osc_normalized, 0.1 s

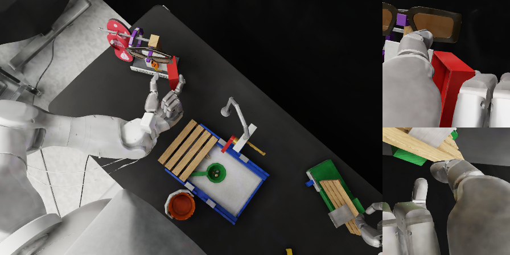R 535 -359 196, 10 26 -96, -94 34 0, 15, tips -39 -87 192, -35 -106 191, -19 -80 96, 0 -82 92, 20 -87 81. L 461 305 169, 73 47 50, 68 -56 -47, 68, tips -52 63 200, -51 141 200, -17 78 100, 1 80 93, 21 83 84. Camera 261 25 998, 15 14 -98, 68 -73 0

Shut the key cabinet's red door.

[0.000, 0.000, 0.000, 0.000, 0.000, 0.000, 0.64, 0.000, 0.000, 0.000, 0.000, 0.000, 0.000, 0.000, 0.000, 0.000, 0.000, 0.000, 0.000, 0.000, 0.000, 0.000, -0.040, 0.015, 0.003, 0.006, 0.006, -0.004, -0.47, 0.000, 0.000, 0.000, 0.000, 0.000, 0.000, 0.000, 0.000, 0.000, 0.000, 0.000, 0.000, 0.000, 0.000, 0.000]
